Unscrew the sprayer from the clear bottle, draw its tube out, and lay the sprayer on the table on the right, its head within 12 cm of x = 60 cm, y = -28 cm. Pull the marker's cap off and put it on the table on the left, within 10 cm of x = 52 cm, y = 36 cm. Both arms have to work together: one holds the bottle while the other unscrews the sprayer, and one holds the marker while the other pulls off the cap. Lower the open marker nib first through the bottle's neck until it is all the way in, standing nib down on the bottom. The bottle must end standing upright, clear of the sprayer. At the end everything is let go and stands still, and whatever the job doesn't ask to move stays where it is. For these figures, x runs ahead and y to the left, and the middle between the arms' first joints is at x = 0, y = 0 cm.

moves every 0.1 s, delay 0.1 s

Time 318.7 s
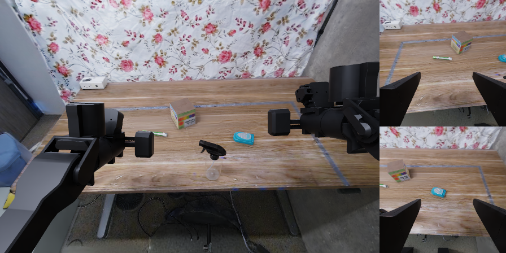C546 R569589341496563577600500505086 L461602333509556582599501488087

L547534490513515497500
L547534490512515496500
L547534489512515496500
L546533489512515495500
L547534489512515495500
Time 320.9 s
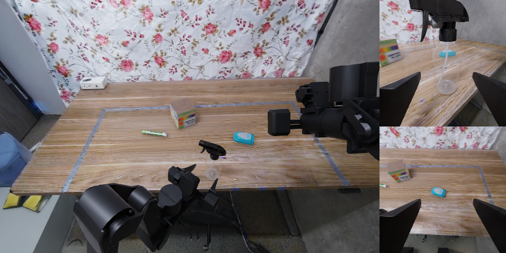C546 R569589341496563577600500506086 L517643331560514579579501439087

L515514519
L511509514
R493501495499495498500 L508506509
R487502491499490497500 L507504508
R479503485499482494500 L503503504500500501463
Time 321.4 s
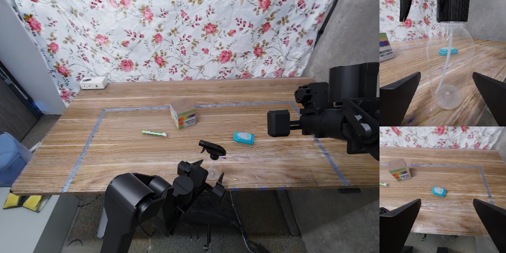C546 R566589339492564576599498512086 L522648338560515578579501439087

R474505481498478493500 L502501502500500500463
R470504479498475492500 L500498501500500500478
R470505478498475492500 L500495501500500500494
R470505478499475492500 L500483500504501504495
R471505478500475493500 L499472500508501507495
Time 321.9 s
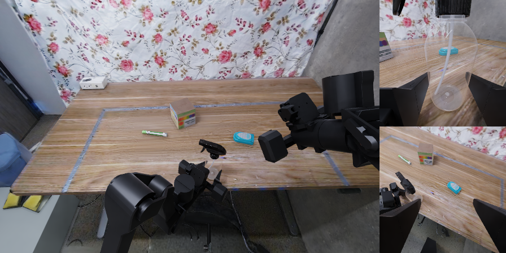C546 R554591330473568568587487547086 L522647339560516578579502439056

R470504478501475493483 L497465499518502517505
R470504478501475494483 L496463499525502525500
R473504479501477495494 L495465499529502530500
R476504481501479495508 L495468499530501531500
R484503488500486497500 L497480499521501521500
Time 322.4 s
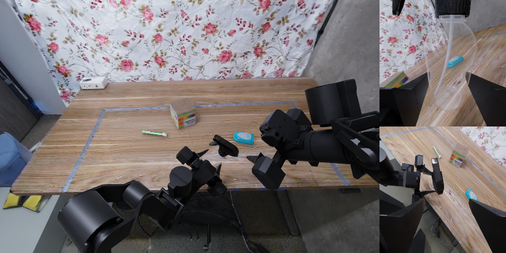C546 R539594318453571552556478580068 L520630339559509580563557447056

R491501493500492498500 L498489500511501512500
R498500498 L499496500503500503500
L499498500
hold
hold
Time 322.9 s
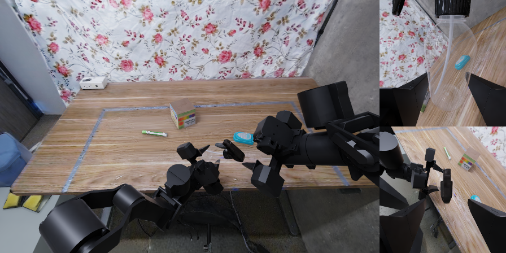C546 R537594316451572549549477584069 L520627339559506580556568453056

hold
hold
R498504503500500500487
R496508506500500500487
R492519511500500500495
R489526514500500500506
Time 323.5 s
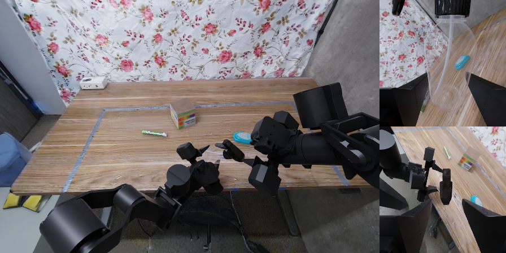C546 R535597318451572549549477584058 L520627339559506581556568453056

R489524513
R491518510
R494512507
R495509505
R497505503500500500460
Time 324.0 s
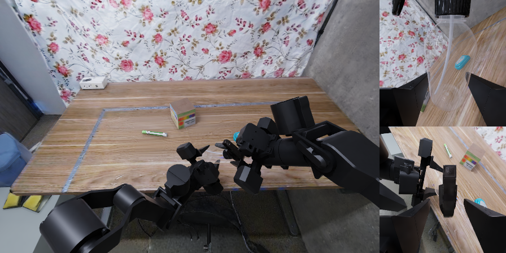C546 R531606323451572549549477584055 L520627339559506581556568453056

R498502501500500500460
R500500500501499499470
R500500500501498499486
R500500500507489493487
R501500500513480486487
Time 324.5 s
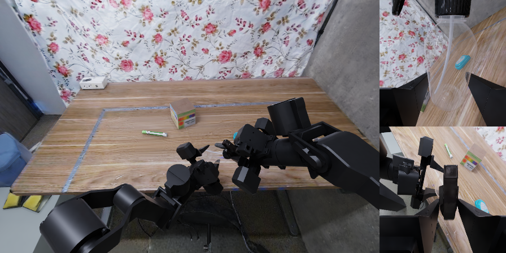C546 R530606323450572548544473586025 L519627339559506581556568454056

R501501500519471480490
R500500500522467477490
R501500500523465475490
R501500499524465475490
R501498499524465476490
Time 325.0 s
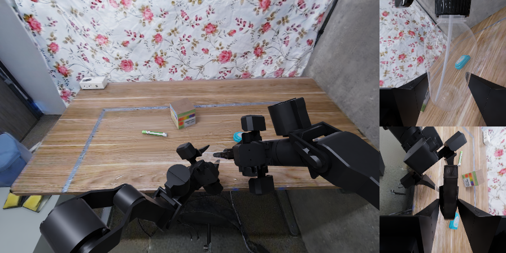C546 R531606324450573548478436574025 L519627339559506581556568453056

R502498498523465476490
R503496498523466476490
R504495496522466476490
R503496497515476483490
R501497498509486490490
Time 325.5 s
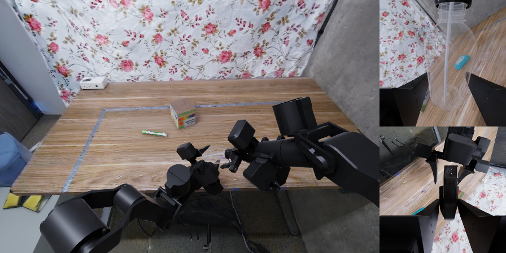C546 R532604323451573547424437518025 L520627339559507580556568453056

R500499499503495497490
hold
hold
hold
hold
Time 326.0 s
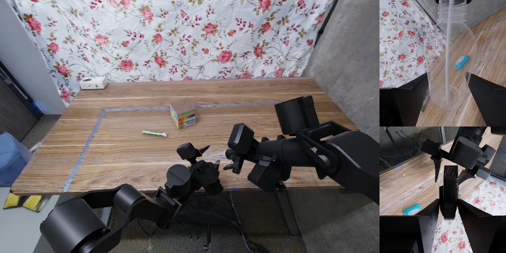C546 R532604323451573547422439514025 L520627339559507580556568453056

R503495497500502501490 L499501501
R506492495499503501490 L498503502
R512483489497505503490 L496506505
R517474485496506504490 L495509506
R520469482495507505490 L494511507
R521469482495507505490 L493512507
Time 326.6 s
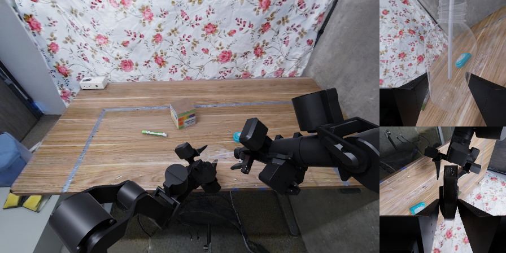C546 R538594318451573547427436524025 L517630341559506581557568454056

R521472486495509506490 L495512506497500498500
R522476491495511507490 L496512505495500496500
R526491512495519509490 L503514500485500485500
R528505531495525511490 L510516494476499475500
R530519547495530513490 L514520491470498470500
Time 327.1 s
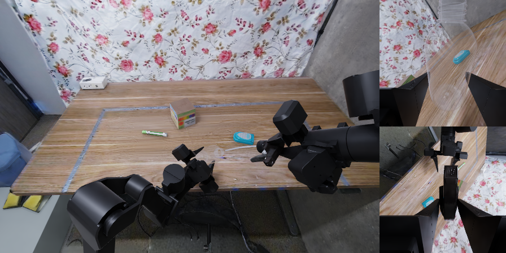C546 R551587320455572553446431548025 L518636342559509580568546444056

R532525553496533515490 L513526492470497470500
R533529556497533516490 L510525494478498478500
R533530556497533517490 L506523496486499486500
R533533555498533518490 L502519498494500494500
R533534556500533519490 L501514499
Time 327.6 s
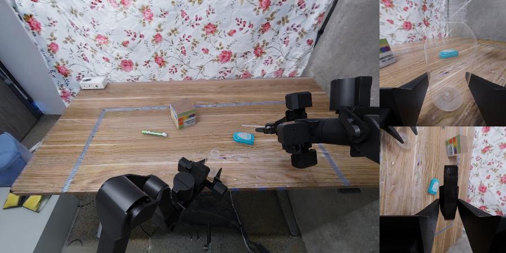C546 R567602347472566570501427569025 L522647339560516578579501439056

R533537556502532520490 L501508500499500500531
R533538556503531521490 L500503500500500500531
R534540555504531521490 L495494494500500500521
R534542555505531522490 L490488488
R534544555506530523490 L483480481498499500500
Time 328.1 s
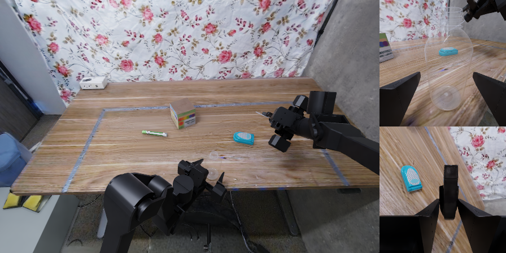C546 R583623375493557582560437549025 L521646337560515578579501439086

R533545556508529523490 L477475478497498500500
R528543549508525520490 L471478486491495498500
R525540541507522518490 L468483496486492496500
R516532526505514512490 L463491508478487493500
R510527516503508506490 L460496517474484492500
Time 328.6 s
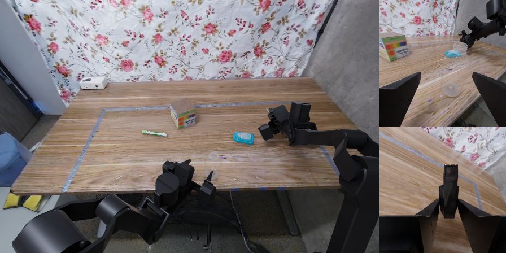C546 R595645396510549587591460512025 L506635332552527581585487450086

R504520507501503502490 L458498524472482490470
R501515503 L458499526473481489469
R499508500500500500540 L458501528473479488483
R500504500500500500540 L458502530474477488505
R500501499500500500531 L458503532475476488500
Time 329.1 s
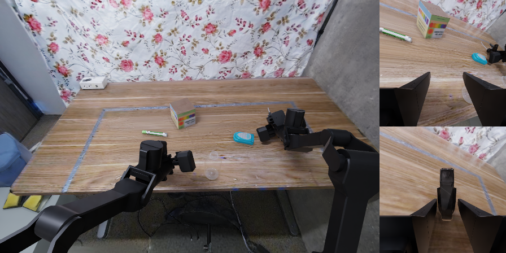C546 R596651398512548587591460509055 L485635346531556577589455496057

R500500499501500500509 L458505533475475487500
R499498490 L457507536476473487500
R496496483 L458508538476472487500
R495491474 L458509541477471487500
R495485470 L458510542478470487500
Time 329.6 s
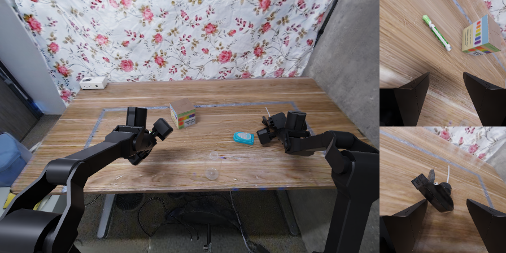C546 R595650392512548587591460509064 L463638365514580559565448555055

R496481474 L458511544479469487500
R497481480 L459512545479469488500
R498488489 L465510539482473490500
R499496495 L472509531486478492500
L486505516493488496500
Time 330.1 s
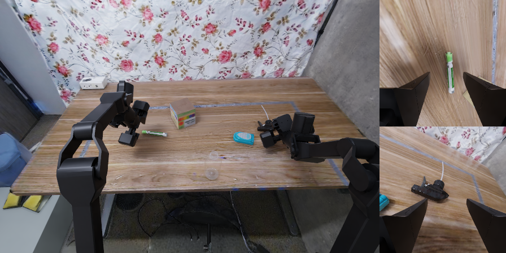C546 R594643383512547587591460509064 L444644386507593535519464591055

L496503505498496499500
hold
hold
hold
hold
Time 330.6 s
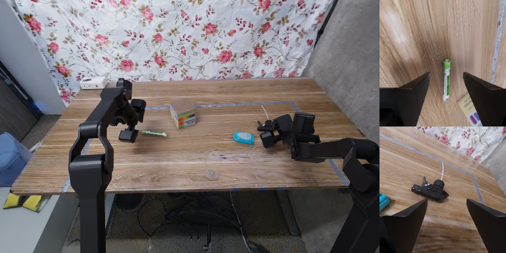C546 R594643383512547587591460509064 L443645387506594534516466593055

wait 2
R494495498500500503500 L500504502500500500477
R488491496500500506500 L501509505500500500477
R476479493502501512500 L502519509501500499489
R466470490503502517500 L504527512501500499509
R460466487503503520500 L504525511
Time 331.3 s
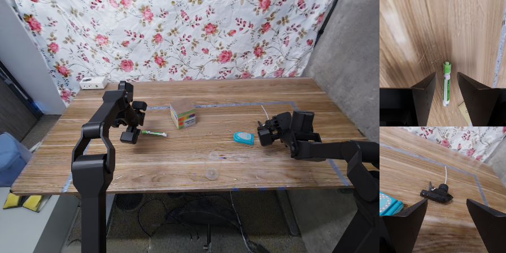C546 R586635380507547588596474507064 L444652390507594534516465592030

R459466486502503521500 L503520509
R459468486502503522500 L502513507
R459469486501503522500 L500509505
R459471487501503522480 L500505502501500500492
R459471487500503521480 L500503501500500500491
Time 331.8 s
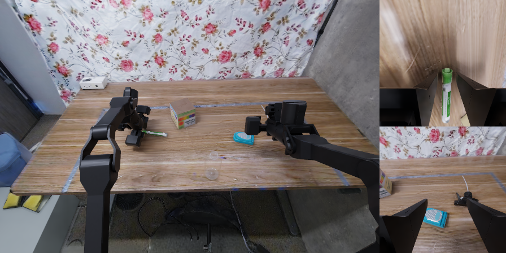C546 R565620373494546588599511501052 L445658392507594535516465592025

R459473487500503522493 L500503500500500500482
R500500500500500500509 L500500500500500500491
R500500500500500500500 L500500500500500500493
R498498499 L500499499500500500495
R488494497500500505500 L500501499500500500495
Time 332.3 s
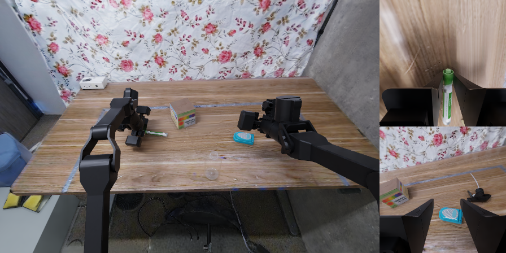C546 R555614370489546588596527498043 L445658392507594535516465592013

L500501499500500500495
hold
hold
hold
R494495498500500503500 L500497497
R486491496500501507500 L500492494
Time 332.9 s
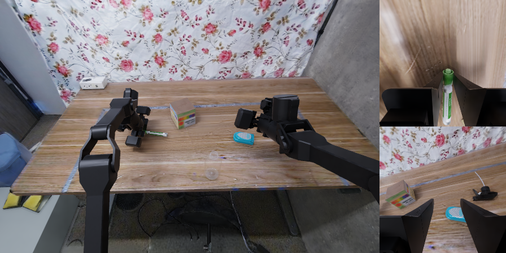C546 R555614370489546588596527498043 L445658392507594535516465592013

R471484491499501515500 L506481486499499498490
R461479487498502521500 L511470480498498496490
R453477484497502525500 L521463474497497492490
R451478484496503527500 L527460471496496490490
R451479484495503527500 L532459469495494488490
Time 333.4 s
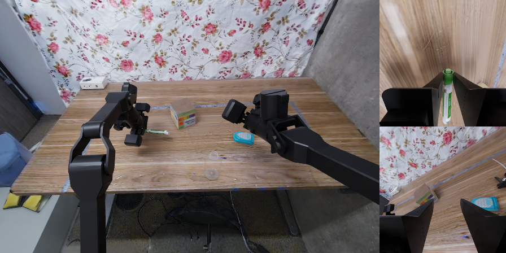C546 R536604363476544587581558493043 L452644382514594531510468594013

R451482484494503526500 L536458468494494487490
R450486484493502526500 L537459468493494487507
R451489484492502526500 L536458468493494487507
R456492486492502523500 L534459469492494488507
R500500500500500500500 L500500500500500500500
